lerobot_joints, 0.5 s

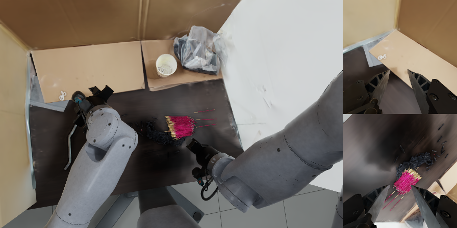R joints 18 -85 -85 -140 51 36 -43, 216 -141 75, 38 16 -91, 61 70 38, 49. L joints 91 -74 -61 -109 -63 11 82, 413 198 76, 56 38 -74, 69 -71 15, 41. Camera 271 68 713, 9 -22 -97, -10 -97 21
{"right_j1.pos": 18.4, "right_j2.pos": -84.7, "right_j3.pos": -85.4, "right_j4.pos": -140.4, "right_j5.pos": 51.3, "right_j6.pos": 35.5, "right_j7.pos": -42.6, "right_grip.pos": 59, "left_j1.pos": 91.1, "left_j2.pos": -74.2, "left_j3.pos": -61.3, "left_j4.pos": -109.0, "left_j5.pos": -63.3, "left_j6.pos": 11.4, "left_j7.pos": 81.9, "left_grip.pos": 50}

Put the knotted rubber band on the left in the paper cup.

{"right_j1.pos": 18.4, "right_j2.pos": -84.7, "right_j3.pos": -85.4, "right_j4.pos": -140.4, "right_j5.pos": 51.3, "right_j6.pos": 35.5, "right_j7.pos": -42.6, "right_grip.pos": 60, "left_j1.pos": 95.3, "left_j2.pos": -75.3, "left_j3.pos": -64.2, "left_j4.pos": -107.2, "left_j5.pos": -55.4, "left_j6.pos": 14.0, "left_j7.pos": 79.6, "left_grip.pos": 52}
